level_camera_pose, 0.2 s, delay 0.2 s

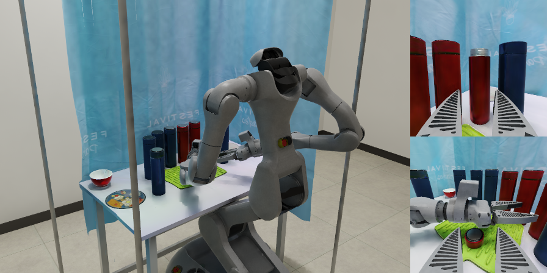R 62 792 1856, -90 36 25, 27 0 96, 75. L 4 793 2026, 26 0 96, 96 1 -26, 73. Camera 897, 0 34 94, 100 0 0
R515698714410536525527500596075 L501698756526500596596501474073

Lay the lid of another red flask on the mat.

R514684719409532526527500596077 L498698750522500598598500478077
